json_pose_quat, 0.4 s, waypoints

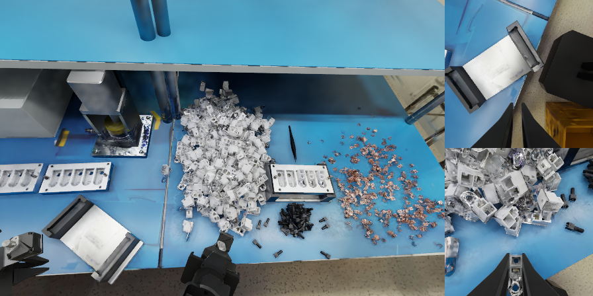R 468 -105 29, 63 -30 -72, -43 -90 0, 13. L 452 205 133, 11 -32 -94, -94 -34 0, 9. Camera 432 -68 553, 50 -10 -86, -7 -99 8
{"right": {"position": [0.468, -0.105, 0.029], "rotation": [0.080, 0.904, -0.206, 0.365], "gripper": 0.013}, "left": {"position": [0.452, 0.205, 0.133], "rotation": [0.101, 0.808, -0.563, 0.141], "gripper": 0.009}}

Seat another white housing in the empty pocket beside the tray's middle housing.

{"right": {"position": [0.479, -0.115, 0.081], "rotation": [0.069, 0.905, -0.185, 0.377], "gripper": 0.000}}
